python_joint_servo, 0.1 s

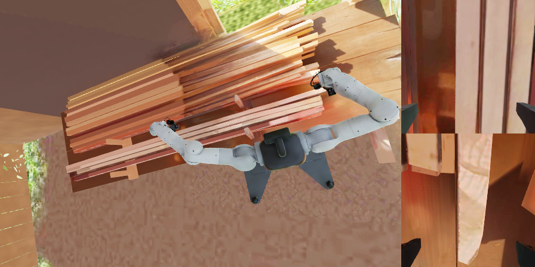R joints -103 18 89 -119 10 30 69, 304 -387 180, 0 -17 -99, 100 1 -1, 80. L joints 128 28 -81 -46 -41 -42 -70, 311 662 230, 1 -5 -100, -100 -1 -1, 80. Camera -20 9 1797, 16 29 -94, -23 -92 -32
right.servo_j([-1.801, 0.309, 1.556, -2.077, 0.170, 0.527, 1.212])
right.gripper.move(0.080)
left.servo_j([2.232, 0.494, -1.416, -0.808, -0.723, -0.738, -1.217])
left.gripper.move(0.080)

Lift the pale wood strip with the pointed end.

right.servo_j([-1.824, 0.308, 1.564, -2.074, 0.170, 0.529, 1.200])
left.servo_j([2.233, 0.494, -1.417, -0.807, -0.724, -0.739, -1.217])
